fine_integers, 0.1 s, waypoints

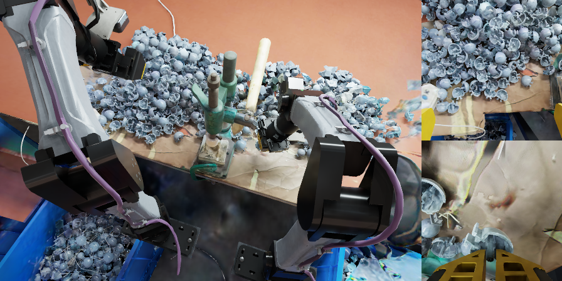R 323 -51 64, 2 24 -97, -87 -47 -13, 4. L 279 326 313, 48 0 -88, -1 -100 -1, 93. Camera -35 1 702, 44 14 -88, 31 -95 0
32263,-5081,6413,-25143,14870,1468,352,27930,32639,31299,-30398,184,-7709,9300

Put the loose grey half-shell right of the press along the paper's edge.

30084,-8455,7409,-25383,14702,1591,0,27922,32627,31308,-30400,183,-7711,9300
